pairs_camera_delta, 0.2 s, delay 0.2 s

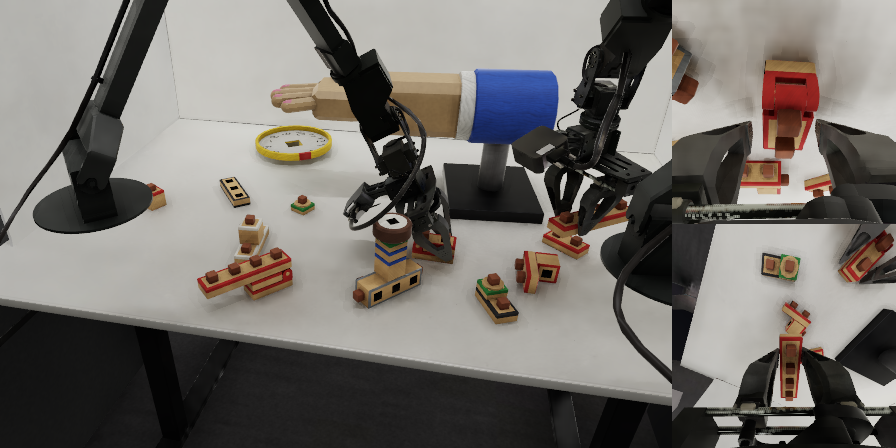R 325 -11 727, 0 85 52, -39 -48 78, 31. L 166 26 817, 50 79 36, 19 -51 84, 48. Camera 476, 0 -86 -52

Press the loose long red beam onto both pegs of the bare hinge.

R: position x=+0 y=+0 z=+0 grip=-31 | L: position x=+8 y=-39 z=-17 rotation rx=+0.2 ry=-1.8 rz=-2.8 grip=+1
